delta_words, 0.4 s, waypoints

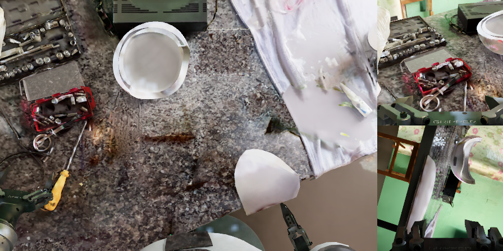R 241 1200 72, -40 12 91, -30 -95 0, 55. L -367 1091 156, 12 60 79, 99 0 -15, 102. Camera 1256, 0 97 23, 100 0 0

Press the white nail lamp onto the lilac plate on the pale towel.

R left 88 up 31 away 137 tipaway 12 ccw 3 tipright 24 open 1
